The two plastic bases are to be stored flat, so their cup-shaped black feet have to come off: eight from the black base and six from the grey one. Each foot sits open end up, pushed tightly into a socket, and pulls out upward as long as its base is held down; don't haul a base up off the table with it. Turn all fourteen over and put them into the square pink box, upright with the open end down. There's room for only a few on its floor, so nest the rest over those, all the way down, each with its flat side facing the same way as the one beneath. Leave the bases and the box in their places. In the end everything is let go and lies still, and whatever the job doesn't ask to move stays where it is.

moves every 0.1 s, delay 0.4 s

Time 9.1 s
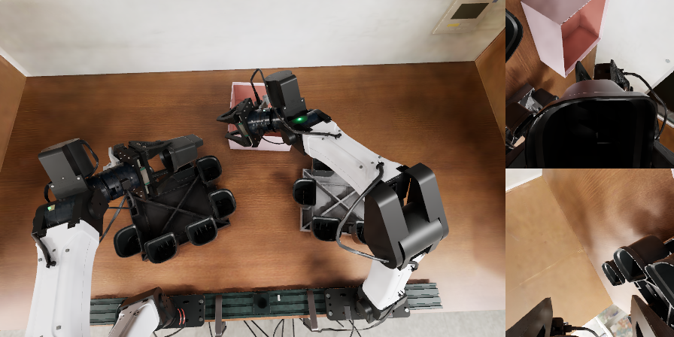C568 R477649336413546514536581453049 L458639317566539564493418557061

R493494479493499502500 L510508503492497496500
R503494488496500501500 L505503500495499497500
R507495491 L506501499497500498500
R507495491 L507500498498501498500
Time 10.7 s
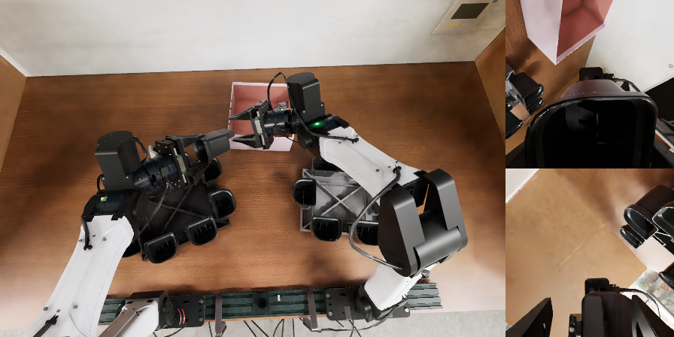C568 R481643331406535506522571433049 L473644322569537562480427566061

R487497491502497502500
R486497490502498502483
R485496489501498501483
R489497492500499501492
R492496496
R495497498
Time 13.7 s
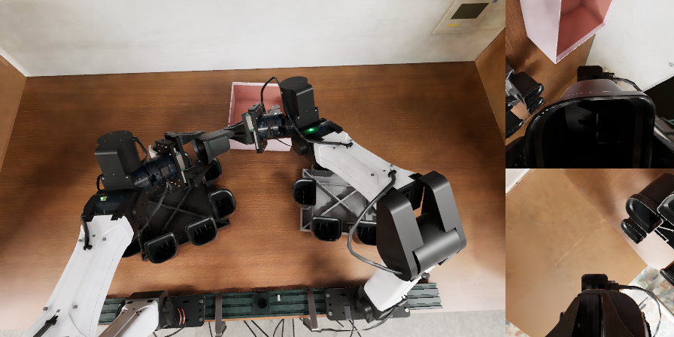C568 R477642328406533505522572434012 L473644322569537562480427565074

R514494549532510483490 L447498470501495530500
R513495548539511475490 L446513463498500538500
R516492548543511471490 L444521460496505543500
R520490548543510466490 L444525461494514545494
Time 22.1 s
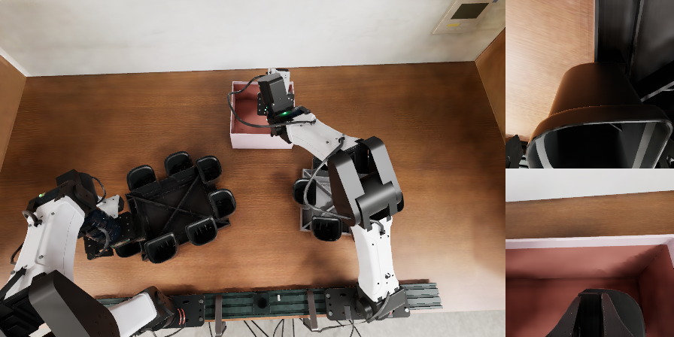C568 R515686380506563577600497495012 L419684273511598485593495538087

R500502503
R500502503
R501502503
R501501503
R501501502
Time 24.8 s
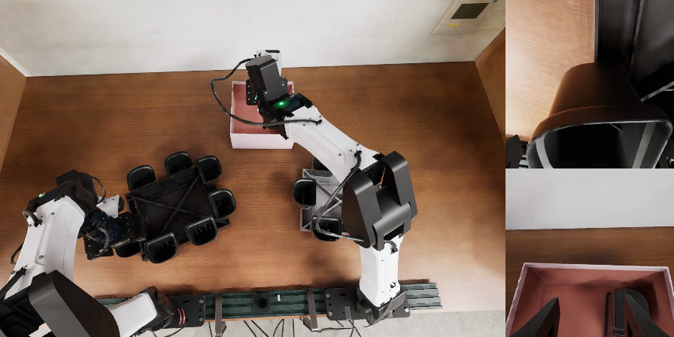C568 R504663372498560580600498503040 L419684273511598485593495538087

R454490431494484510500
R453497432492483509500
R452501433490482509500
R446507437488481508500
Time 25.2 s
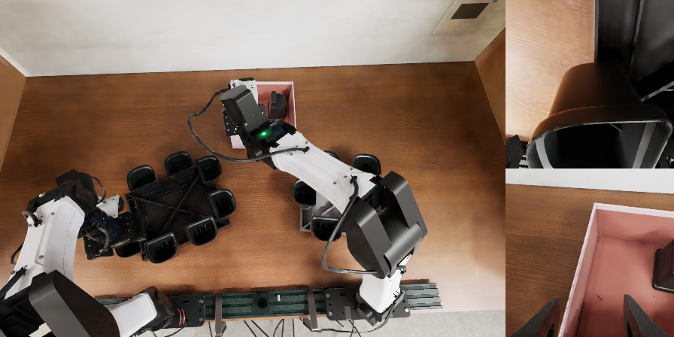C568 R488664351484564575598502519040 L419684273511598485593495538086

R440509441487480508500
R436508444486480508500
R432508447486479509500
R434516447485480509500
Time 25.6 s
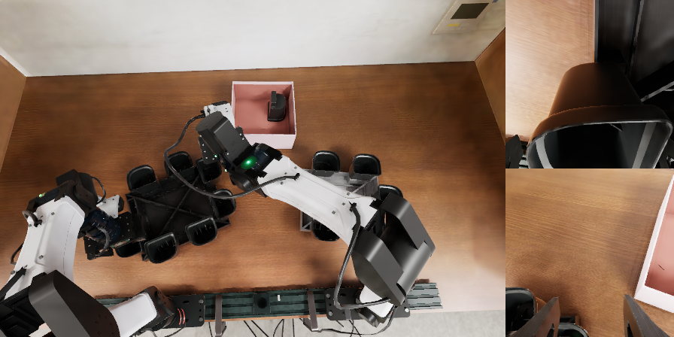C568 R471663331466566567592510537040 L419684273511598485593495538086

R436522446485480509500
R451547449485483505500
R465567452486485502500
R484574465489490499500
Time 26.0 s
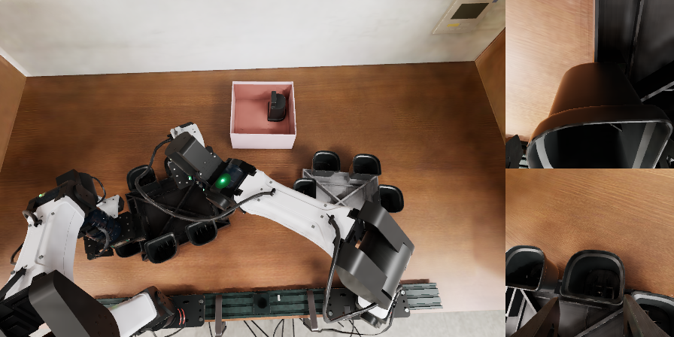C568 R452664315450569551582520553040 L419684273511598485593495538086

R499578474490494497500
R505567482492497497500 L500500500500500500494
R506555485493498497500 L500500500500500500494
R508541486494498496500 L500500500500500500488
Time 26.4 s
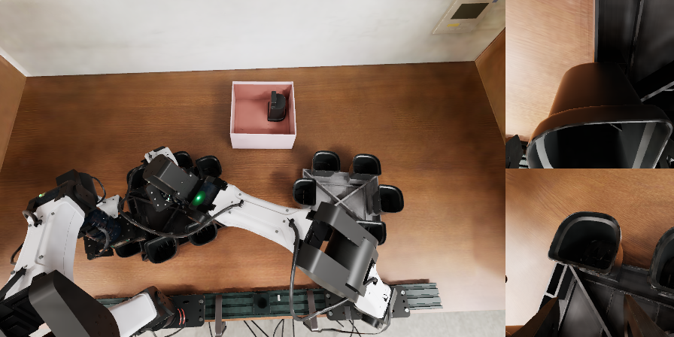C568 R436676302437569536571531564040 L419684273511598485593495538086

R510533485494499495500 L500500500500500500488
R513533486493499494500 L500500500500500500488
R515535487493499493500 L500500500500500500488
R530563481490500485500 L500500500500500500488
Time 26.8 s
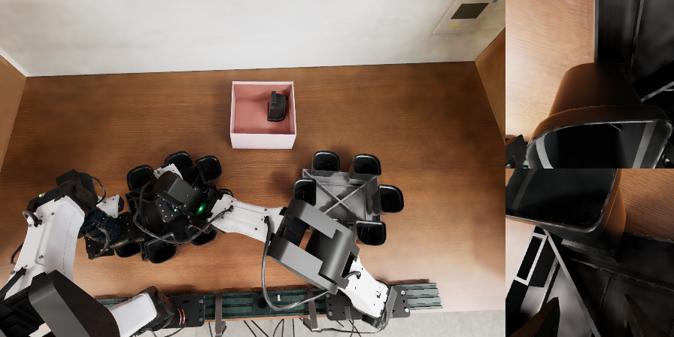C568 R436692300437571532569532564040 L419684273511598485593495538079

R544588476487500479500 L500500500499500501488
R543585477487500480500 L500500500499500501488
R541582476487500480500 L500500500499500501494
R542581474487500480500 L499500500499500501494
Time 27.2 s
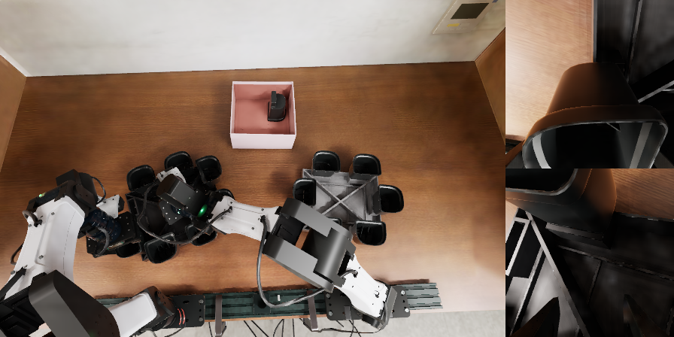C568 R437697299439573531570531564040 L419684273511598485593495538062

R542581474487500480500 L499500500499500501494
R542582474487500480500 L499500500500500501504
R542582474487499480500
R542581474487500480500
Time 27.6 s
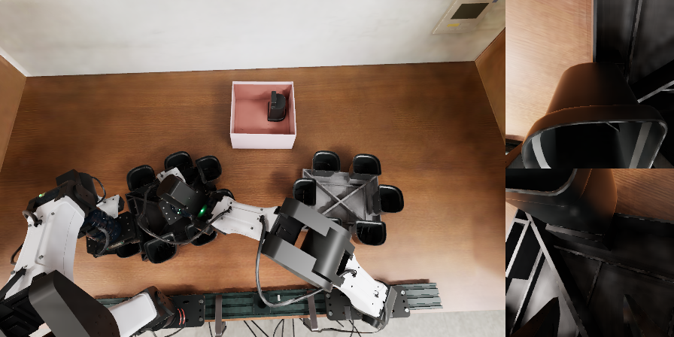C568 R437697299439573531570532564040 L419684273511598485593495538061

R541582473487499480500
R542582474487500480500 L496489505503499503500
R542581474487500480500 L492477510506499504500
R542582474487500480500 L492469510506500505500
R542581474487499480500 L492461511506500505500
R542581474487499480500 L493455510507500505500
R542581473487499480500 L495456508506500504500
R542581474486500479500 L501450503503500500500
R542581474487500479500 L504443502502499498500
R510518487495499496500 L502438511511498499500
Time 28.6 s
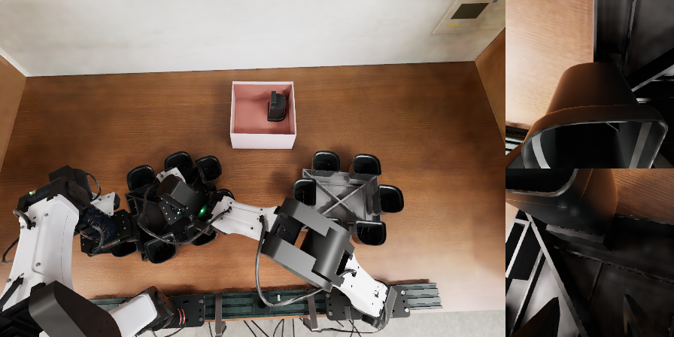C568 R437697299439572531570532564040 L418677273509599487593497538061

R479455500502498513500 L501438520519497500500
R483438500501498511500 L510447518528495497500
R489421499501499509500 L519455512533493492500
R498405503497502511500 L528463510535493487500
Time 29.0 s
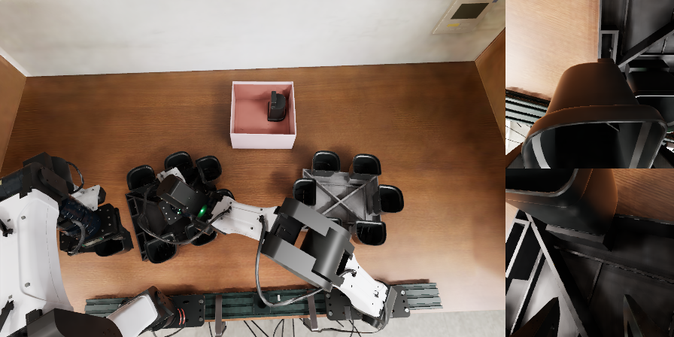C568 R437697299439573531570532564040 L417660272507599485593499538061

R504396510494505515500 L533466515537494485500
R517412517481512521500 L536470530536495480500
R532432524470518525500 L538473543535496476500
R543450530460519527506 L539478555530496467500
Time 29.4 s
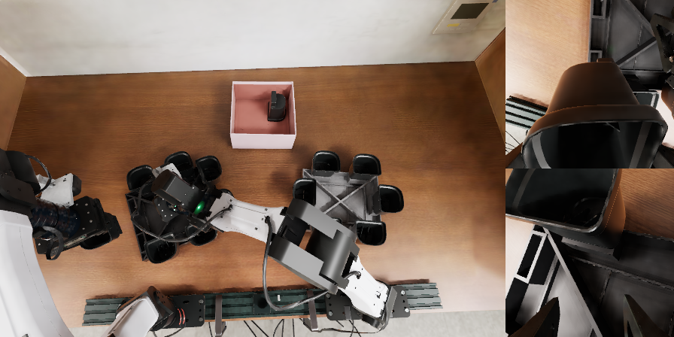C568 R436688299438572531570532564040 L418645275505599510590491543061

R548462529455516527506 L542481561525496460500
R550469527456511526500 L548481562519499454500
R551471525458506525500 L553482559514501450500
R551471522462501524500 L558482552508503447500
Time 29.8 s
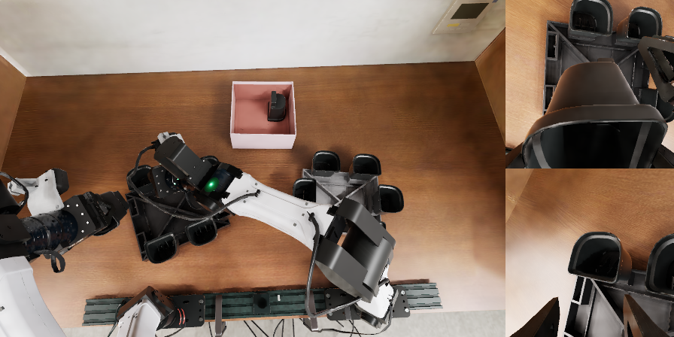C568 R440661308429563531569554547041 L424636284514588545584465542061

R551469521466498524500 L561482546503506446500
R552471519469495524500 L565484537496510445500
R553472518472494524500 L566485531492513445500
R555469514475493524505 L569488522486516447500
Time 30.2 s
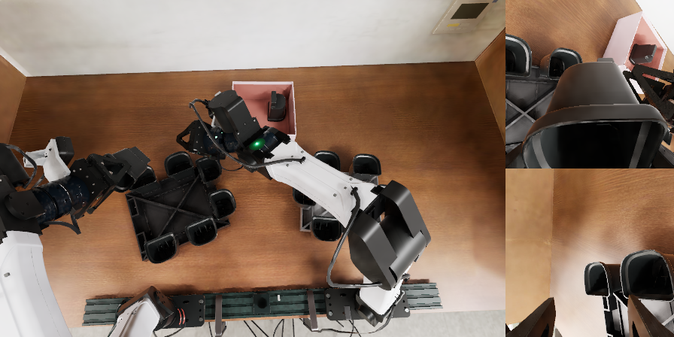C568 R456650324420555524558581507045 L434632305539567563564431533062

R557468511476492524505 L571489514482520449500
R560469501476491524500 L570493505478522455500
R562470492475490524500 L567496497476523460500
R540477478476489519500 L556498493478518470500
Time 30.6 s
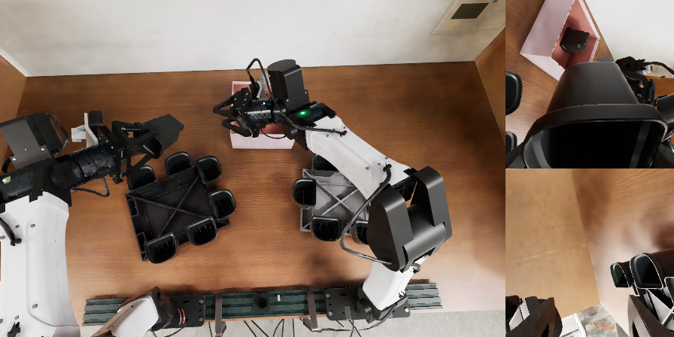C568 R477641337410540515537591481046 L451629322568542560530409528062

R519485466476488514500 L546500491478514478500
R491491462480488508500 L536502494482510485500
R477494463482490504500 L531505500486507490500
R479496470487492502500 L521507498488506494500
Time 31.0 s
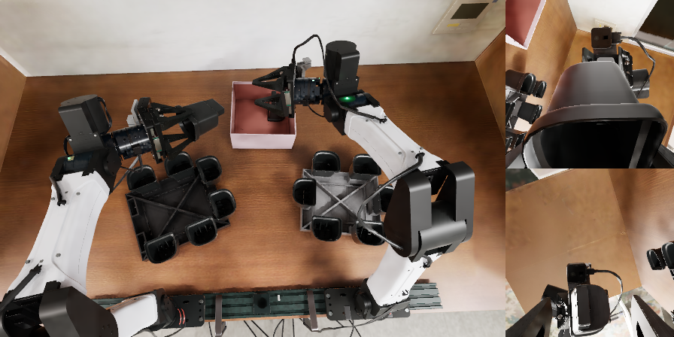C568 R499629345402518512514594468050 L471628329588517544502406533062

R488496478491495501500 L512508496491504496500
R498495485495497500500 L506504495495504497500
R500494487497498500500 L505503494497504498500
R500494487 L505503494498505498500
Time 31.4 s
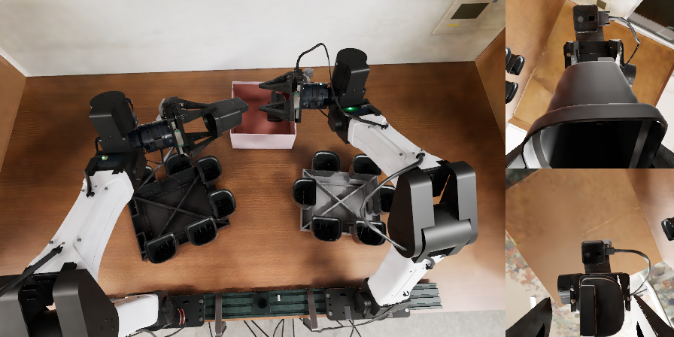C568 R498627339401510503508589455050 L483627330593510536492410543062

R500493488 L505503494499505498500
R499495490 L505503494499505498500
R499498493 L504501494499504499500
R499502494 L503500495500503499500
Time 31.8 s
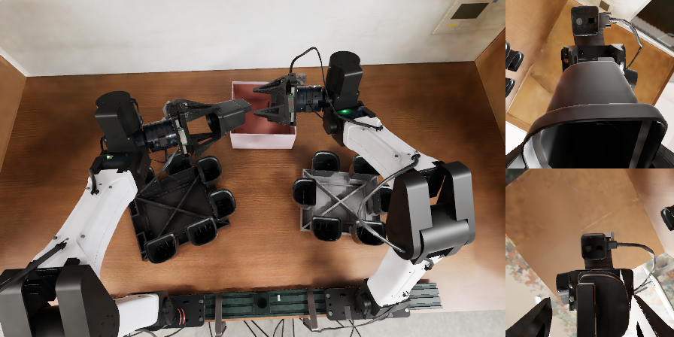C568 R497627338401510501509586450050 L483628330593510536491413548062

R499502496 L501499497
R499501498
hold
hold
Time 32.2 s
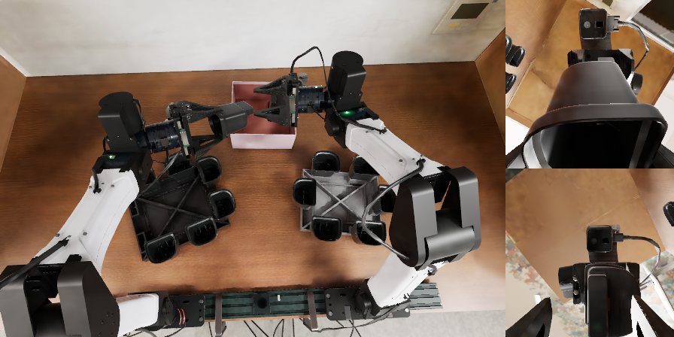C568 R497625336401510501508587451050 L485629329594509533491413549062

hold
hold
R491500496501498501500
R481501491501496501500
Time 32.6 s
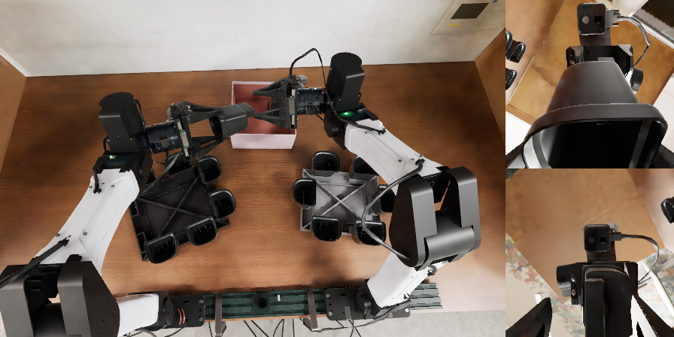C568 R497625335401510499509586450050 L485629328594509532491414550062

R480500490500496501482
R485501493499498500482
R494503499499501500492
R498503502
R498503503
R498502503
